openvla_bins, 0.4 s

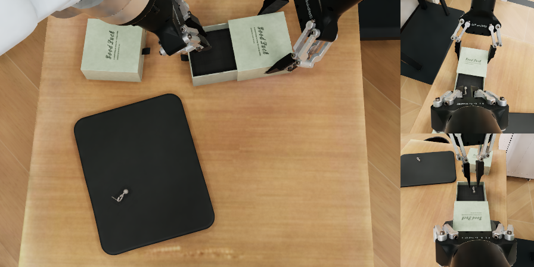R 89 -122 731, -53 32 78, -16 -95 28, 78. L 5 -123 700, 44 12 89, 32 91 -28, 18. Camera 1160, -4 -28 -96

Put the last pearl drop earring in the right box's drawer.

128 128 128 128 128 128 177 109 160 117 127 123 116 47
